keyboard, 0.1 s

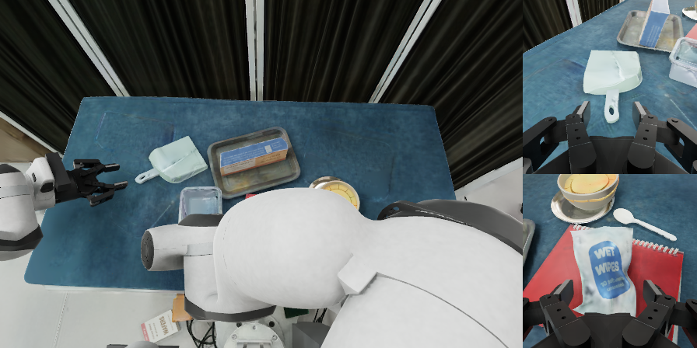R 15 792 148, 65 72 22, 25 7 -97, 80. L -382 762 303, 69 57 44, 53 0 -85, 50. Camera 843, 1 93 38, 100 -1 0

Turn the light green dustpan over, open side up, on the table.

R> a1 r1
